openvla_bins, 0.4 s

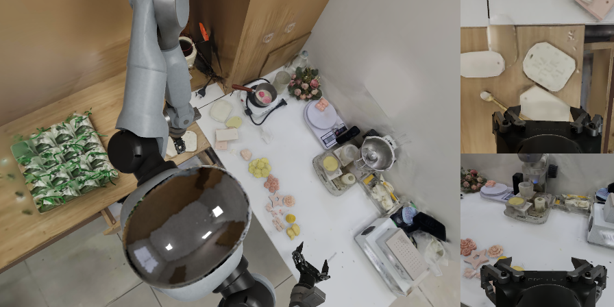R 310 356 1015, 42 -46 79, 79 61 -6, 102. L -236 -37 1155, -23 31 92, 53 84 -15, 85. Camera 1174, 14 -25 -96

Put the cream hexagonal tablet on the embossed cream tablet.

128 128 128 128 128 128 255 149 119 132 121 142 178 202
